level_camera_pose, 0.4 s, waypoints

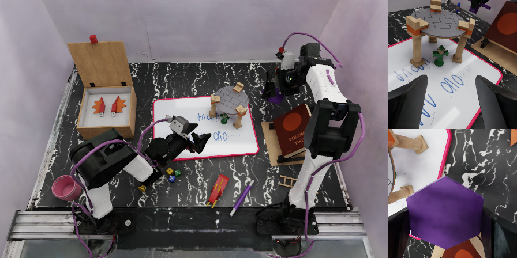R 311 795 629, -43 79 43, 89 29 36, 82. L 33 794 466, 70 -7 71, 69 -20 -70, 65. Camera 930, 1 86 51, 100 -1 0
R578699407457579543589529536082 L508698366570493571569480430065

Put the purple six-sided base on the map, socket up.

R563687396437568537577551538041 L501685356579481558551469420049
